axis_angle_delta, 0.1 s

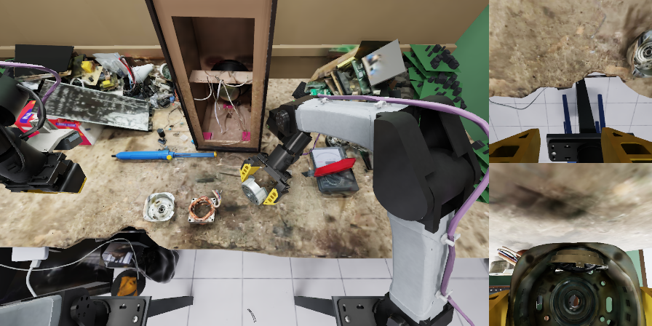R 279 -38 61, -49 57 -66, -74 -67 -3, 75. L 228 356 181, -1 0 -100, 0 -100 0, 37. Camera 52 -8 556, 53 0 -85, 0 -100 0

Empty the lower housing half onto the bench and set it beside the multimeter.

right position: -1.6 0.1 1.8; rotation: 0.59 0.80 0.00 14.1; gripper: 3.4
left position: 0.0 0.0 0.0; gripper: 3.7
